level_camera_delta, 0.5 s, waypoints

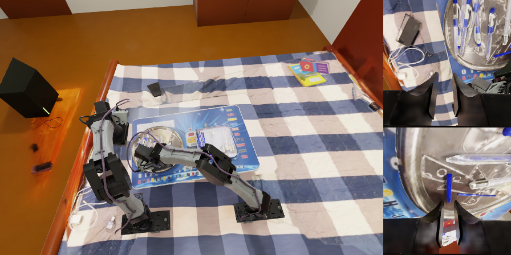R -137 963 405, -7 95 31, -26 -31 91, 17. L -338 839 442, 4 95 29, 100 -1 -9, 24. Camera 981, -2 85 53, 100 2 0

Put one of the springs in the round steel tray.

R556451505493491497501 L500500500500500500500
